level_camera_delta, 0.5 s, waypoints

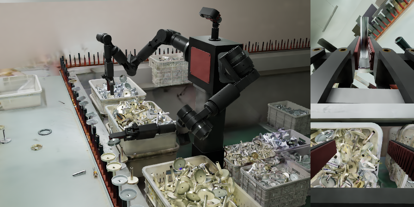R -296 711 2148, 2 100 2, -34 -1 94, 86. L -205 710 1480, -94 -1 -35, -23 77 59, 13. Camera 935, 0 34 94, 100 0 0

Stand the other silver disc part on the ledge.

R500500500 L531634514532486507496
